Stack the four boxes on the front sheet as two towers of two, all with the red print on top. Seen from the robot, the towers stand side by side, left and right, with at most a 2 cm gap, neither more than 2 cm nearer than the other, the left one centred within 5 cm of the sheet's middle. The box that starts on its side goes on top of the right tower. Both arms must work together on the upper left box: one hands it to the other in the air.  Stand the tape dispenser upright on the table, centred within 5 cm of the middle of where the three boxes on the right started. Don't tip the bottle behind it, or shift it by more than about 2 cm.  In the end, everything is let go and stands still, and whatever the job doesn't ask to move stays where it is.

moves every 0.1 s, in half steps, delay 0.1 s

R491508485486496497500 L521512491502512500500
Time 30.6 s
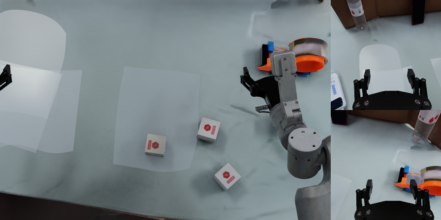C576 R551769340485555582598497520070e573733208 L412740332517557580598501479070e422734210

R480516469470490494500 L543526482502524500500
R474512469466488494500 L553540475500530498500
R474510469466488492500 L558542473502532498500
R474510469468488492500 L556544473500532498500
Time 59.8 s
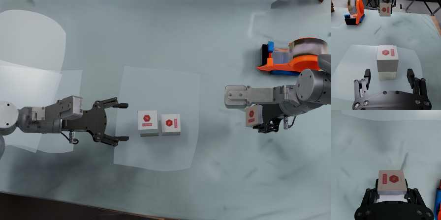C576 R548784315467595501504500600039e611673266 L476783312596529504505500400068e403715249

R450492499500498536500e509530480 L486492501e488484507
R448496497500498538500 L490496501
R448498497500498536500 L496496504
R448500495500498536500 L498496502
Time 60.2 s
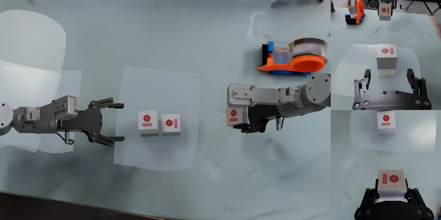C576 R537781314442582501502500600039e612678263 L474782312596529504505499400068e401714249

R444500497500498536500 L498496502
R446502495498498536500 L498498502
R444500495498496536500
R448502495498496532500
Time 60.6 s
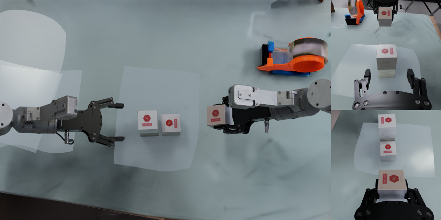C576 R524780314420560500500500600039e608686264 L474782312596529504505500400068e401713249

R450502495498498530500 Le497490512
R456502498498498528500 Le497488512
R462504496499498526500 L496502502
R466502498499498522500
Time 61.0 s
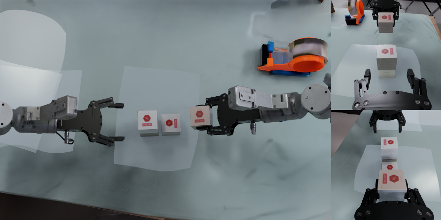C576 R515780313410544498498500600039e603694266 L474782312596529504504500400068e401712250

R470502496499498518500
R482502499499500510500
R486502499500500508500
R484498501499498510500
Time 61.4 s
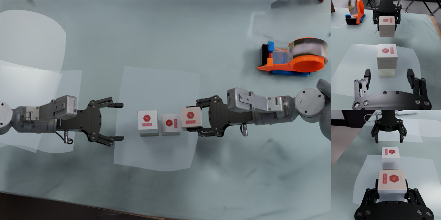C576 R510780313406534497497500600039e598700266 L474782312596529504504500400068e401712250

R484500501500498508500
R486500501500500508500e488522493
R488498501500500508500e486522491
R488500499500500508500 Le497490510
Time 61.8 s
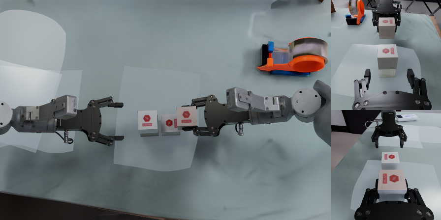C576 R508780313404528496496500600039e595703266 L474782313596529504505500400068e401712251

R488500499500500508500 Le497490510
R486500499500500508500 L498502498
R490500499
hold
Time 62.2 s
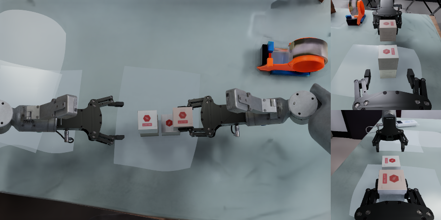C576 R505780312403523496496501600039e592706265 L474782313596529504505500400068e401711252

hold
hold
hold
hold
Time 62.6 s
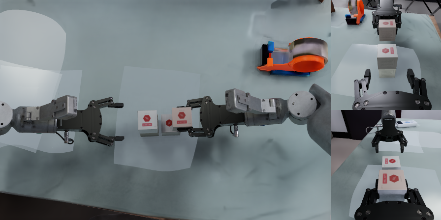C576 R505780312403523496496501600039e592707266 L474782312596529504505500400068e401711252

hold
hold
R482508501
R464518500
R466526496
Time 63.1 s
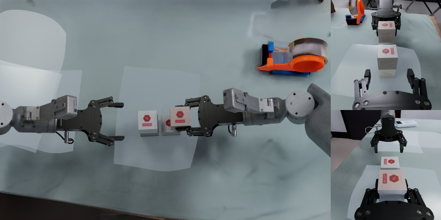C576 R503780313403523497497500600039e590708266 L474782312596529504505500400068e401711252

R480530495
R492524496
R496514498
R500508500500500500521
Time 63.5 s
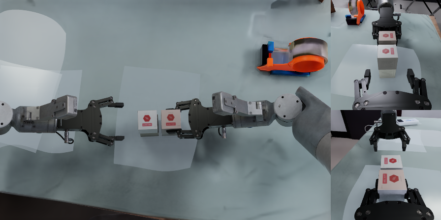C576 R499785312403523496496500600039e584711266 L474782313596529504505500400068e401711252

R500504500500500500521
R500502498500500500515
hold
hold
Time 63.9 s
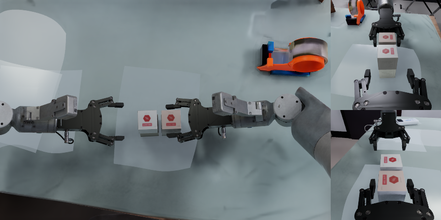C576 R499786312403522496496500600059e584711266 L474782313596529504505500400068e401711252

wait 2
R524492501
R546484502
R563478511502500496510
R563476513502500494510
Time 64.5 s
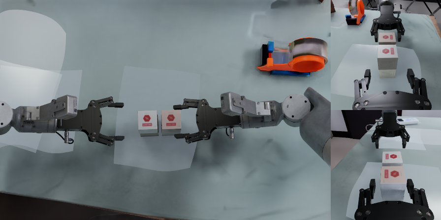C576 R505784312403523496496500600061e588709266 L474782313596529504505500400068e401711252

R565476522503502484507
R563478527503502476500
R560472535505502474500
R558472537505502472500e548450493
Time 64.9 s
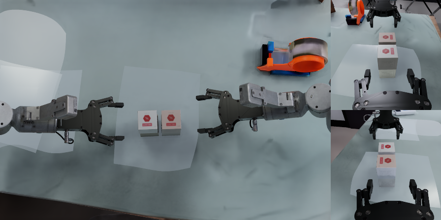C576 R517780316406535497497499600068e598701265 L474782313596529504505500400068e401711252

R558472537505502472500e543454490
R558470541505504474500
R558472541505504472500
R558474539506504470500
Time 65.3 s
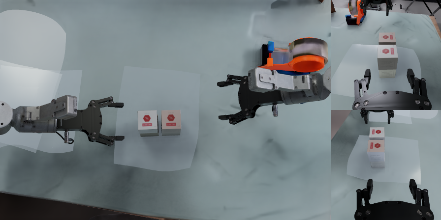C576 R529776323416554500498497600068e606691264 L474782313596529504505500400068e401711252

R558474537506504470500
R558476537505504472500
R560480539505504472500
R560484537506504470500
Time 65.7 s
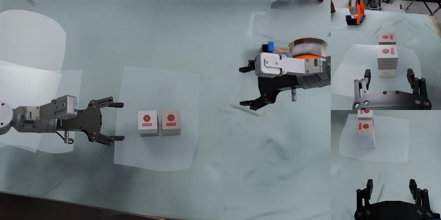C576 R543772331431572505500494600068e610682264 L474782313596529504505500400068e401711252

R560486537506504470500
R560490537504504472500
R560494537504504472500e498490508
R560496539504504470500e493492510
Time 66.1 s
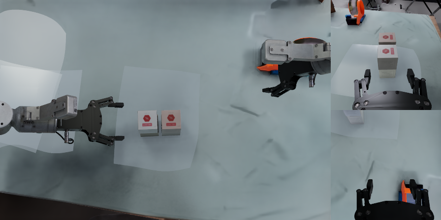C576 R555771337446584508502492600068e611678265 L474782313596529504505500400068e401711252

R554496539504506472500
R552498537503506474500
R548504531501504476500
R545506528501504478500
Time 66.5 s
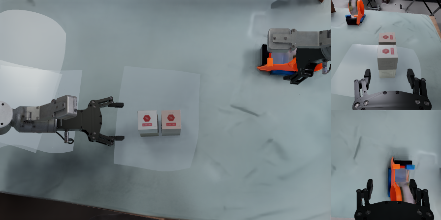C576 R567771344465593511503489599068e609676267 L474782313596529504505500400068e401711252

R537504524503502482500
R533504522501502484500
R529504520501504484500
R525502517501502486500
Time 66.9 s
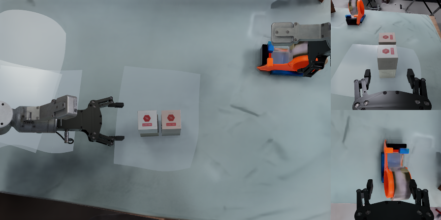C576 R574773349477597513504488599068e607675270 L474782313596529504505500400068e401711252

R513500511500500492500
R512500509500502494500
R516502509500502494500
R514502509500502494500
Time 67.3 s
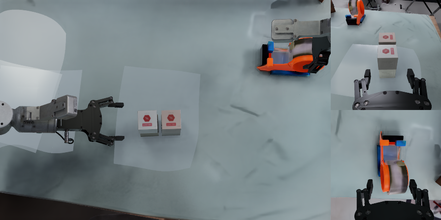C576 R578773351483598514505487599068e605675272 L474782313596529504505500400068e401711252

R510500507500500494500
R510500509500500494500
R510500507
R510500507500502494500
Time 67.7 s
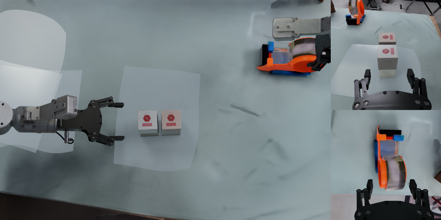C576 R580773353487598514505487599068e604675273 L474782313596529504505500400068e401711252

R512502507500502494500
R506500504
R504500502
hold
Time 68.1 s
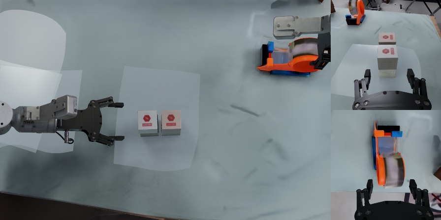C576 R582774353490598514505486599068e603675273 L474782313596529504505500400068e401711252

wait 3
R498516504
R498532506500504500500
R496540504
R496534502
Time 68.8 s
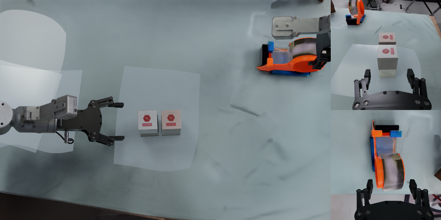C576 R582777354490598514506486599068e601677274 L474782313596529504505500400068e401711252

R496528502
R498518502
R498514502
R496514502
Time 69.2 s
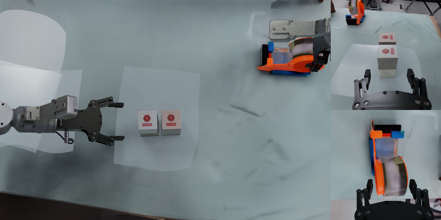C576 R582782355490599514507486599068e599680276 L474782313596529504505500400068e401711252

R496516502
R498514502
R498512502
R498510502
